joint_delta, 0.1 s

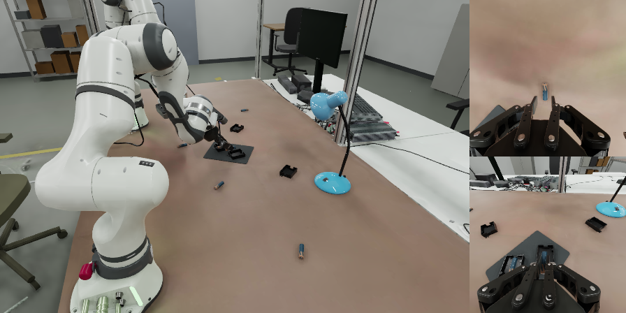R joints 74 36 -17 -111 -79 155 123, 419 30 60, 70 11 -71, 16 -99 0, 13. L joints -37 3 -19 -158 5 161 106, 225 201 54, 0 0 -100, -24 97 0, 36. Camera 125 -1041 694, 24 82 -53, 96 -28 0

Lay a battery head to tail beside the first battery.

R489512501516504506490487 L498519503501526517472501
